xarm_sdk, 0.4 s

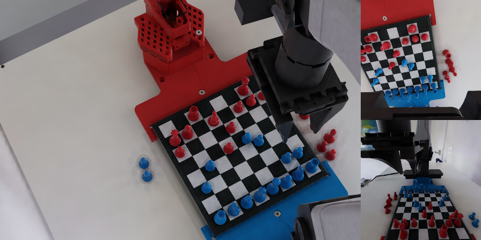R 144 -57 121, -2 0 -100, -20 -98 0, 40. Camera -13 210 785, 34 -20 -92, -50 -87 0
arm.set_servo_cartesian([143.6, -57.5, 121.0, -180.0, 1.0, -11.6])
arm.set_gripper_position(455)

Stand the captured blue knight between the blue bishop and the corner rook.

finish()
